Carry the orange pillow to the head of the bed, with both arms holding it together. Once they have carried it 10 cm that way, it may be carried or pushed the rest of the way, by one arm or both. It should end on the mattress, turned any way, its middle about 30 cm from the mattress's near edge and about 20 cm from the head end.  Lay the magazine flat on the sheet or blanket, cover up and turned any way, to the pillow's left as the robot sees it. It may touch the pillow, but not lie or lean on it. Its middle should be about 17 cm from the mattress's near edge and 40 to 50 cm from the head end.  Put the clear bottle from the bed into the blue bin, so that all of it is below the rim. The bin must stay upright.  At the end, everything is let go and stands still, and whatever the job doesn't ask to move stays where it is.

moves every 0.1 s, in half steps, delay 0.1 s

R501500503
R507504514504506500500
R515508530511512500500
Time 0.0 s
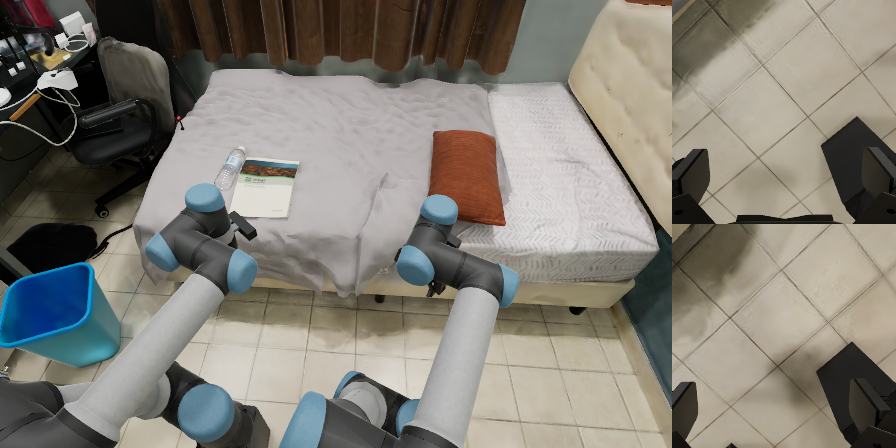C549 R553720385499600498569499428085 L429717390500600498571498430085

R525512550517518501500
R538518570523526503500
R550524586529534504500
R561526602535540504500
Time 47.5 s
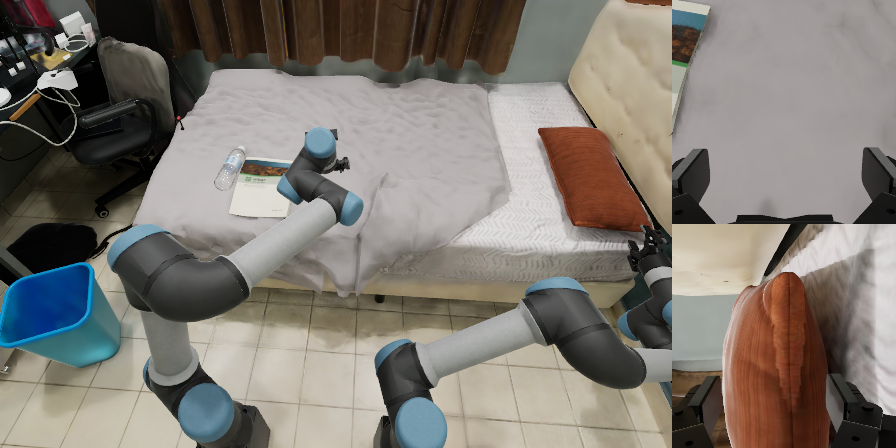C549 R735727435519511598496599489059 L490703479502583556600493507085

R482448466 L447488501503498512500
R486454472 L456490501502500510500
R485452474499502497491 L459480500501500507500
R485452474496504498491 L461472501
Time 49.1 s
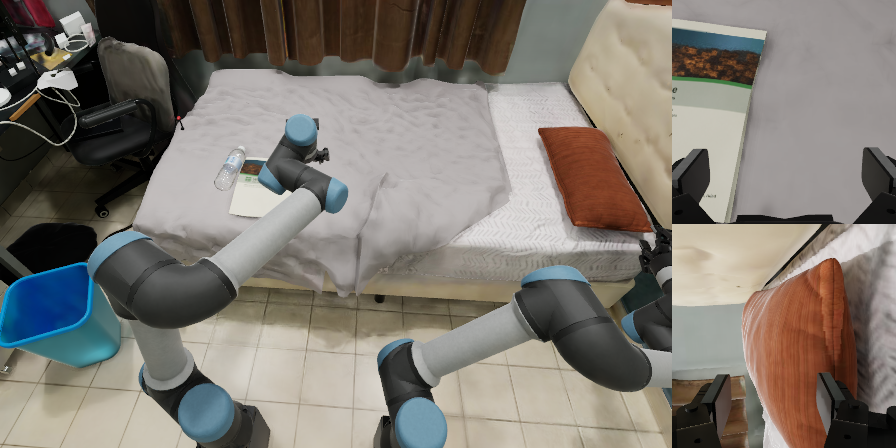C549 R728713424524518595493598483049 L474694480495582556600501507085

R498482499 L500496500
R498486499
R500492500
L502504501
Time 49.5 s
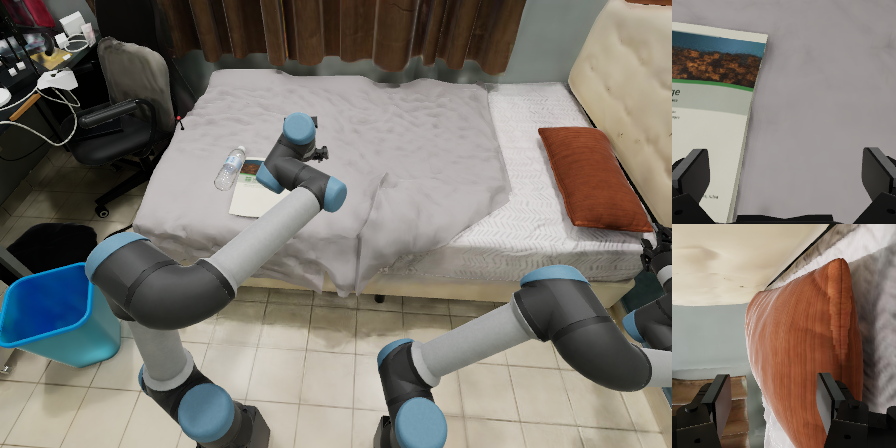C549 R728711424525518595494598483049 L474692480496582557600500507085

L502504501
L502504501
L502504501
L502504501
L502504501
L502504501
R500504500
R500504500
R500504500
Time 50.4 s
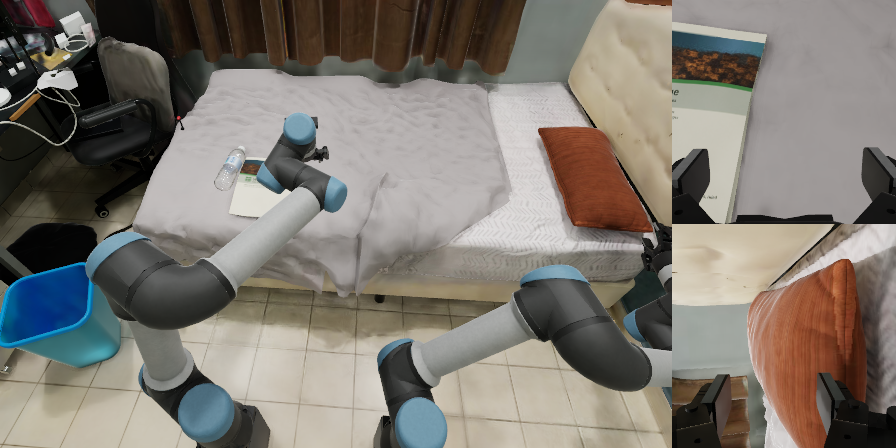C549 R728710424525518595495598483049 L474693480496582557600500507085

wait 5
L494506515
L476524557495504502500
L446550618488508503500
L401586682481512503500
L410576662484510502500
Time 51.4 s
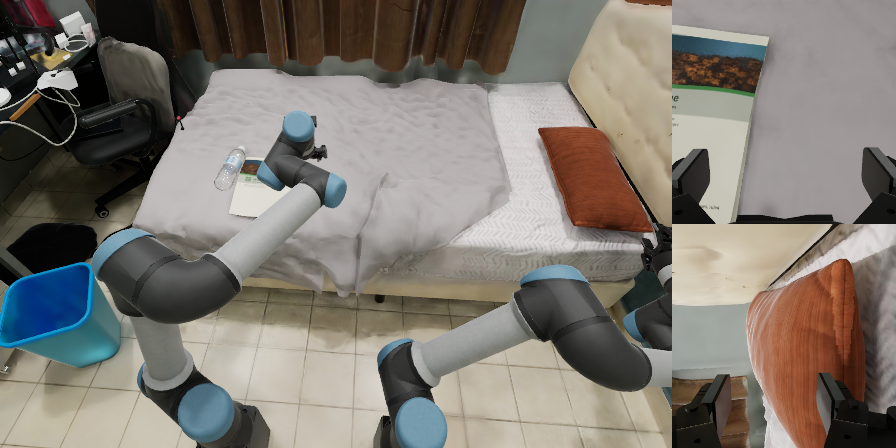C549 R728711424525518595495598483049 L472695487496583555600501506085

L370606695480514500500
L331630709480516500500
L355610667485514500500
L329628668486514498500
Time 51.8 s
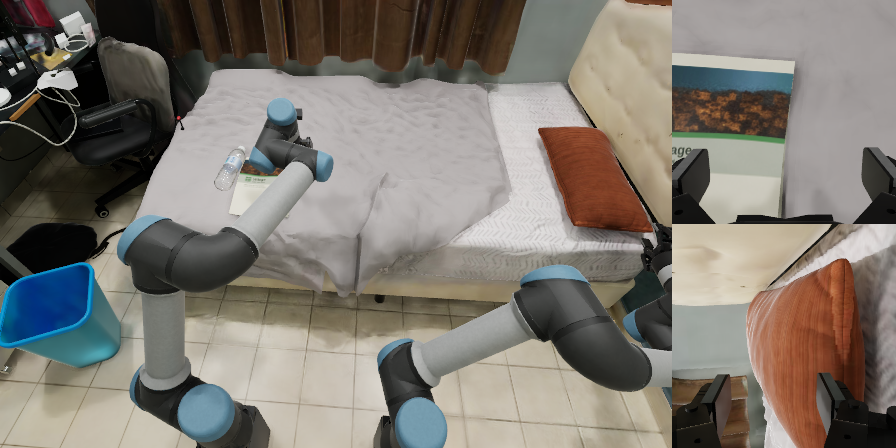C549 R728711424525518595495598483049 L458707509498588548600502501085

L369594618490510498500
L362598611491510496500
L380584588493508497500
L411562562494506498500
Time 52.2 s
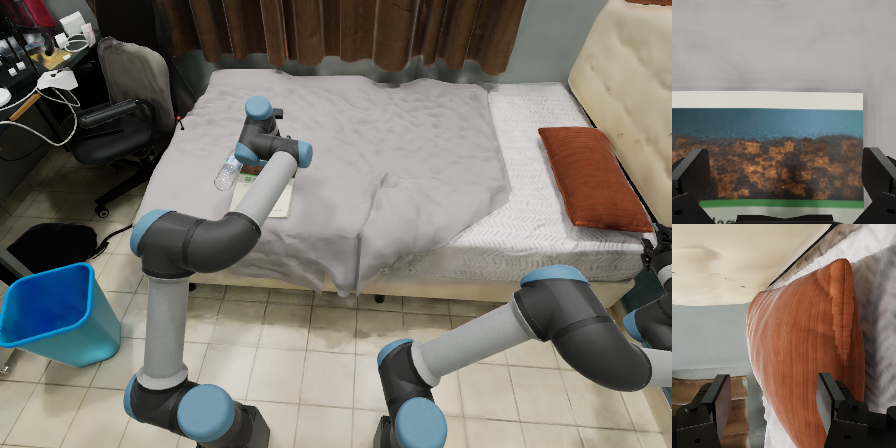C549 R728711424525518595495598483049 L441720526500590544600501496085

L440542540496504498500
L465522520
L483512510
L491504505
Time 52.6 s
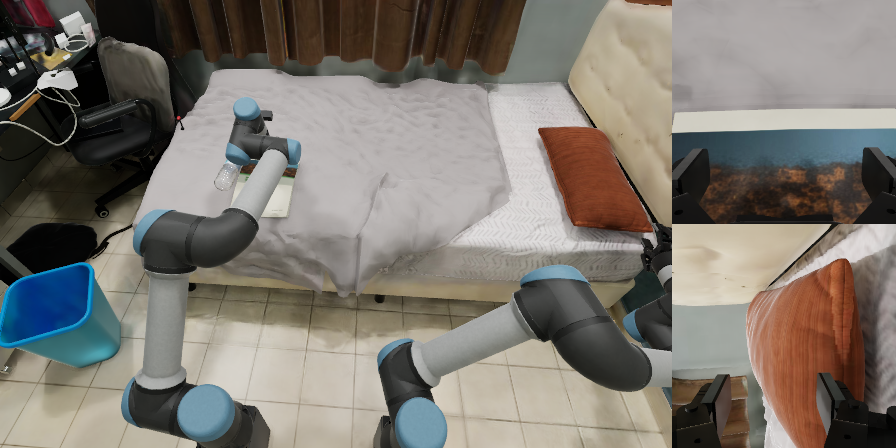C549 R728711424525518595495598483049 L432726532502591542600501494085

L497502503
hold
hold
hold
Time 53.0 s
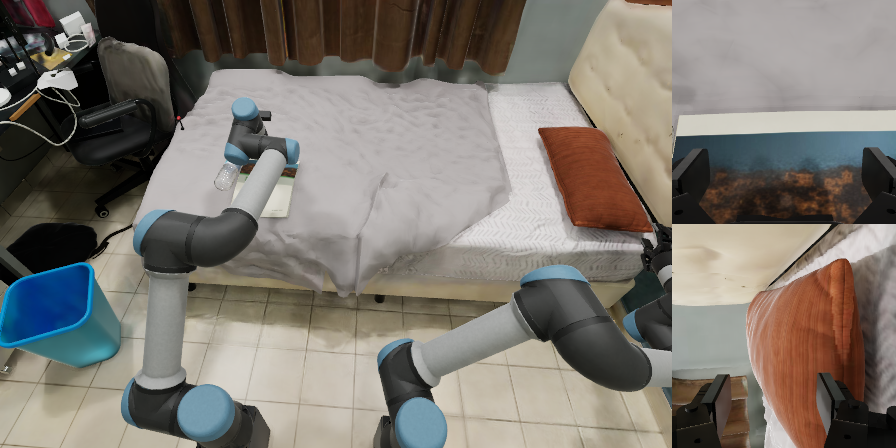C549 R728711424525518595495598483049 L431727533502591542600500494085

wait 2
L502504510
L505508519
L506512531
L508518538
L506520542
L507522544
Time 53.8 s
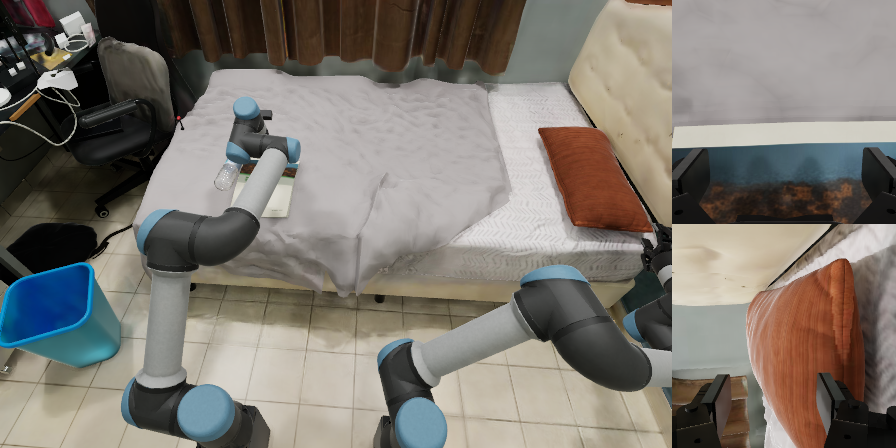C549 R728711424525518595495598483049 L432728536502591542600500494085

L506522546
L504518536
L505520535
L503524534
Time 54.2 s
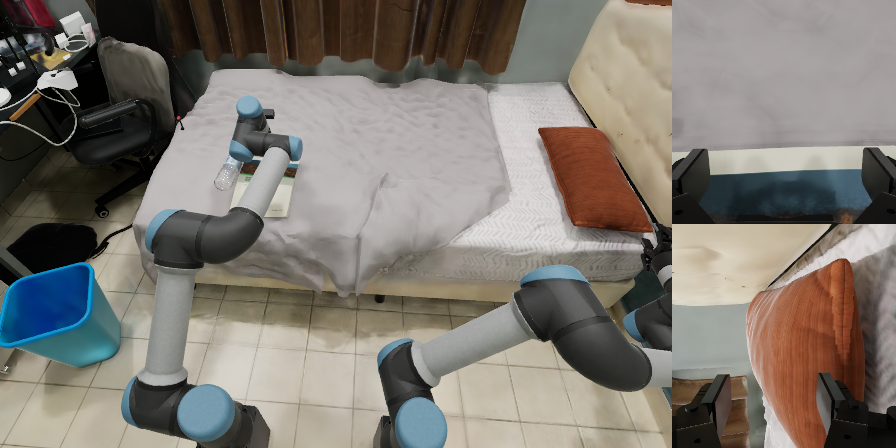C549 R728711424525518595495598483049 L433730541502591542600500494085

L502528536
L503530538
L503532538
L503534538
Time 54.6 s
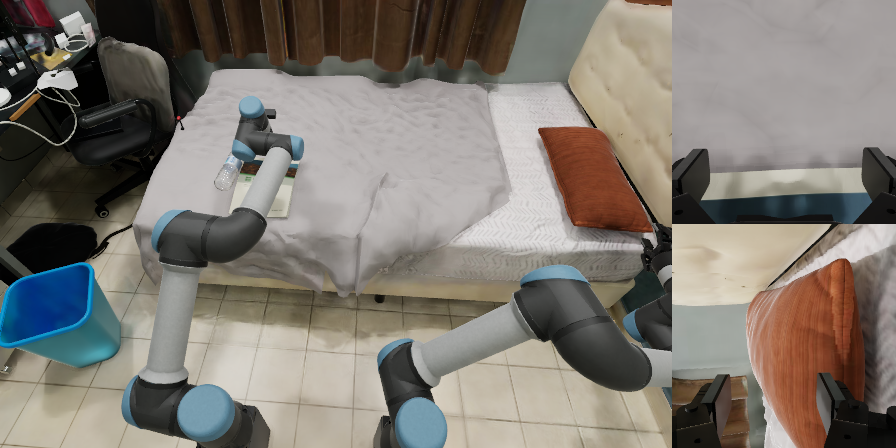C549 R728711424525518595495598483049 L433733545502591542600500494085

L504532536
L501538529
L500542520
L499546513
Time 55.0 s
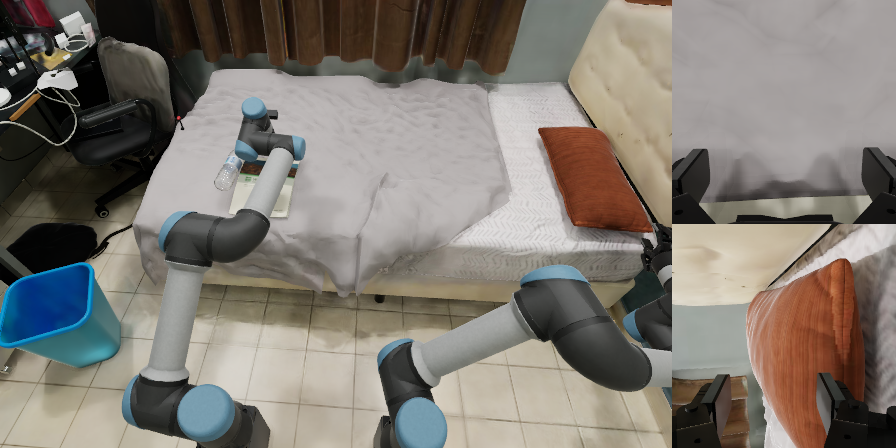C549 R728711424525518595495598483049 L434737549502591542600500494085

L499542508
L497534492
L496526479
L494520467
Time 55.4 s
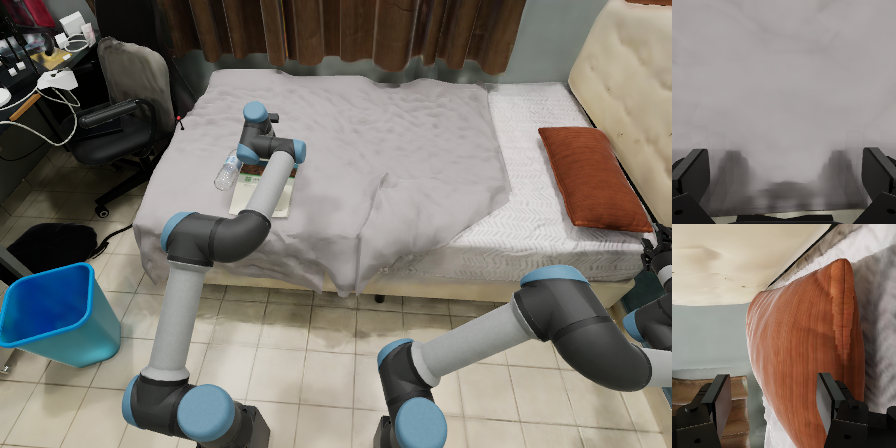C549 R728711424525518595495598483049 L434742550502591542600500494085

L496510464
L497502460
L499498456
L500496454
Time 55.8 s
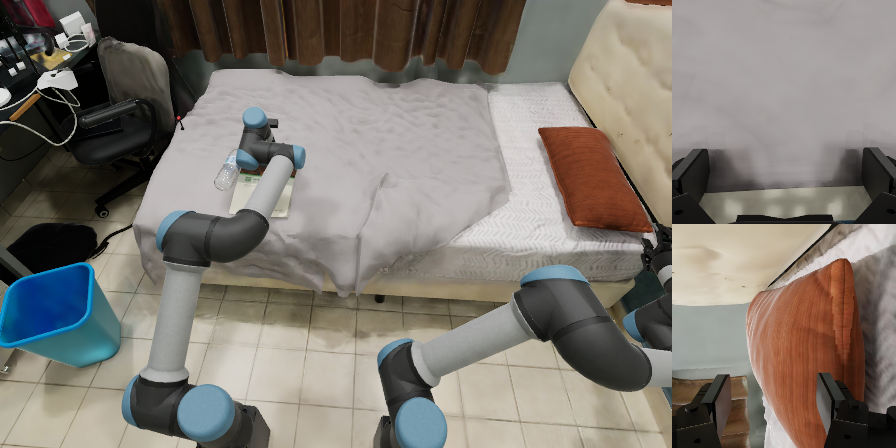C549 R728711424525518595495598483049 L434744546502591541600500494085

L501494451
L501494451
L502494449
L501494451
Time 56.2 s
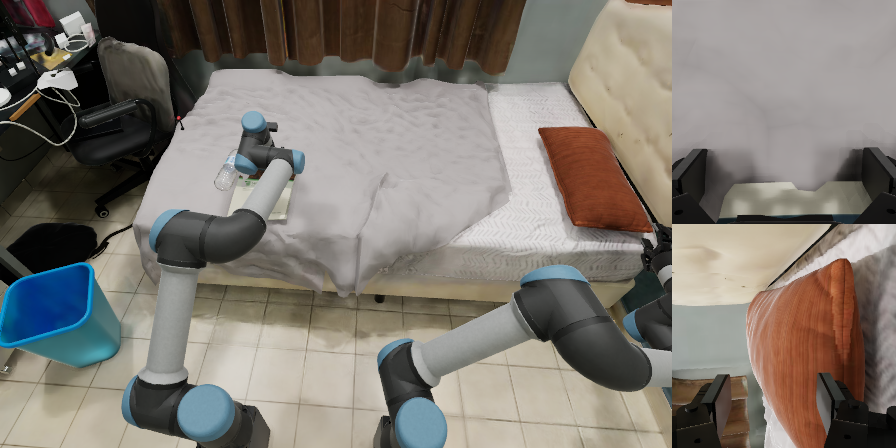C549 R728711424525518595495598483049 L434744540502591542600500494085

L501496451
L501496451
L501496451
L500496448501498498500
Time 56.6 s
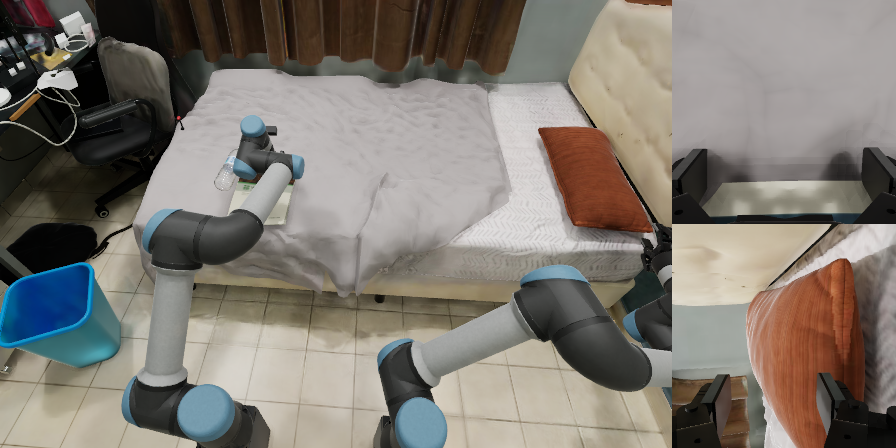C549 R728711424525518595495598483049 L434744534502591542600500494085

L500496448
L500496448
L501496451
L501496451
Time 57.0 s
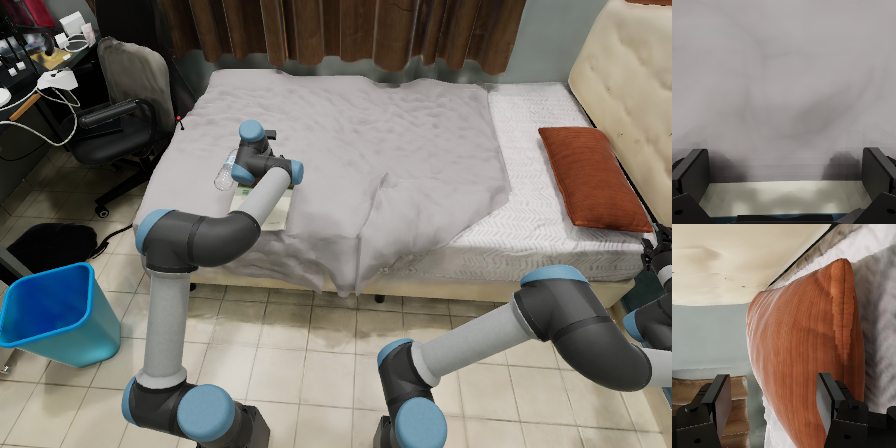C549 R728711424525518595495598483049 L434744529502591542600500494085

L502496449
L502496449
L502496449
L502496449
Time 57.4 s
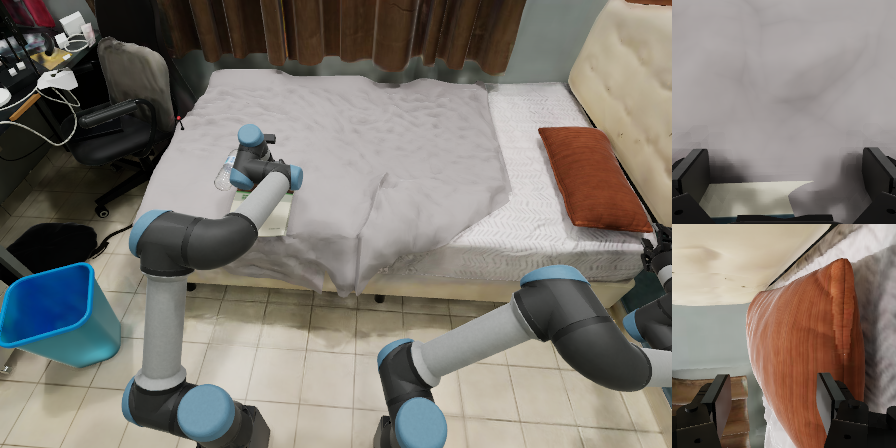C549 R728711424525518595495598483049 L434745523503591542600500494085

L502496449
L501496451500498500500
L501484466
L502472479
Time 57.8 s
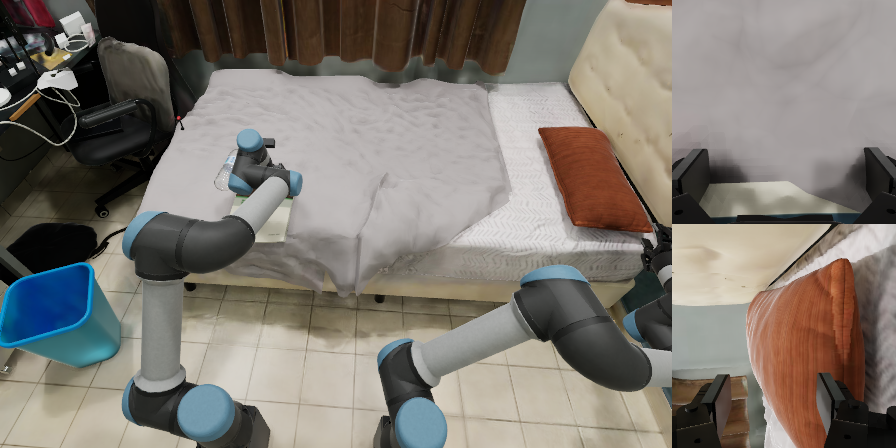C549 R728711424525518595495598483049 L434745517503591542600500495085

L501460492
L502454501
L499448506
L501444509
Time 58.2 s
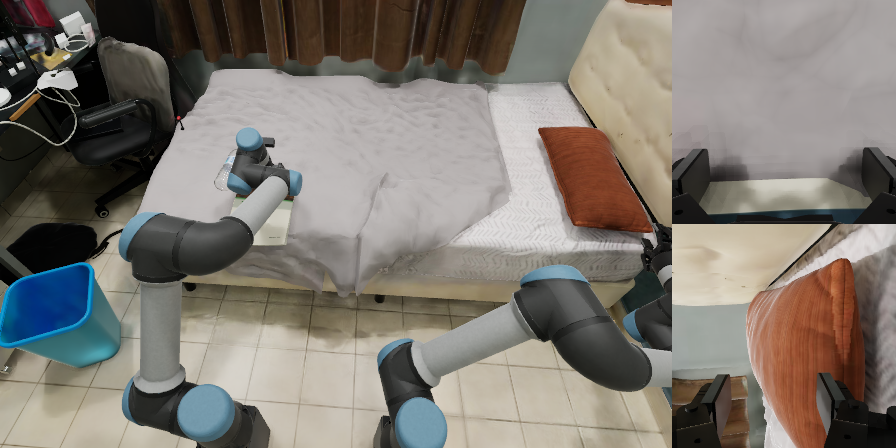C549 R728711424525518595495598483049 L434742515502591541600500495085

L501442509
L499442506
L498440504
L499440502
